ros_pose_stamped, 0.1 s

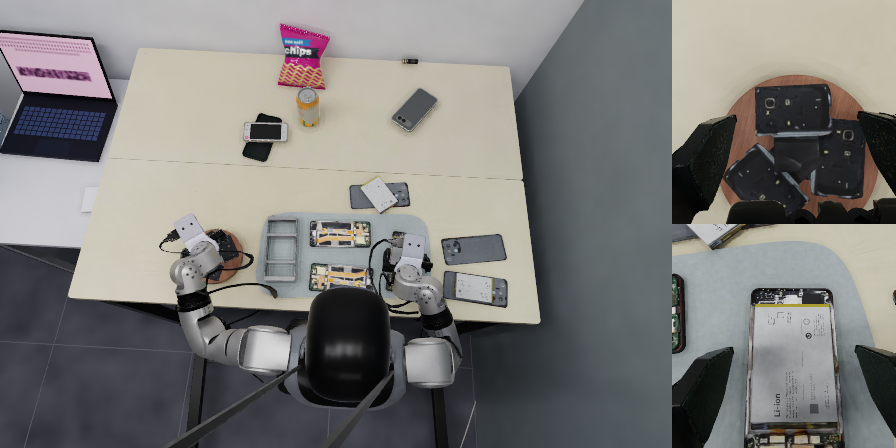R 268 -142 40, 69 -7 -72, -9 -100 2, 80. L 251 366 63, 45 36 -82, 61 -79 -1, 81. Camera -22 26 1009, 34 1 -94, 7 -100 1
right_pose: {position: {x: 0.2679, y: -0.1423, z: 0.0399}, orientation: {x: 0.927, y: -0.037, z: 0.374, w: 0.023}}
right_gripper: {position: 0.0805}
left_pose: {position: {x: 0.2507, y: 0.3656, z: 0.0634}, orientation: {x: -0.902, y: -0.308, z: -0.284, w: 0.102}}
left_gripper: {position: 0.0806}

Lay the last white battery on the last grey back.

right_pose: {position: {x: 0.2627, y: -0.1427, z: 0.0358}, orientation: {x: 0.930, y: -0.041, z: 0.366, w: 0.021}}
right_gripper: {position: 0.0818}
left_pose: {position: {x: 0.2508, y: 0.3654, z: 0.0633}, orientation: {x: -0.902, y: -0.308, z: -0.284, w: 0.102}}
left_gripper: {position: 0.0818}
